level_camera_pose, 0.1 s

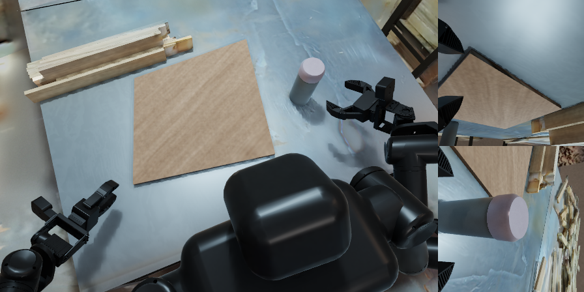R 366 886 520, -64 41 65, 71 0 70, 94. L -320 937 210, 40 55 73, 33 -83 44, 55. Camera 1033, 0 94 35, 100 0 0
R592721380436541565571500570094 L420734302540555573533417544055

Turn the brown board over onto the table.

L418733302540555574533416544056
